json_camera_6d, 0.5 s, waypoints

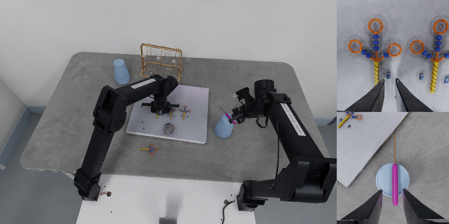R 282 13 832, -25 17 95, 87 -39 29, 23. L -39 10 986, -3 50 86, 100 5 1, 12. Camera 853, 2 -57 -82
{"right": {"position": [0.282, 0.013, 0.832], "rotation": [-0.426, -0.903, 0.051, 0.871, -0.394, 0.294], "gripper": 0.023}, "left": {"position": [-0.039, 0.010, 0.986], "rotation": [0.038, -0.864, 0.502, 0.999, 0.047, 0.006], "gripper": 0.012}}

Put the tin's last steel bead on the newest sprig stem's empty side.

{"right": {"position": [0.282, 0.013, 0.831], "rotation": [-0.434, -0.899, 0.049, 0.866, -0.402, 0.298], "gripper": 0.024}, "left": {"position": [-0.012, 0.043, 0.946], "rotation": [-0.582, -0.724, 0.370, 0.809, -0.470, 0.352], "gripper": 0.011}}
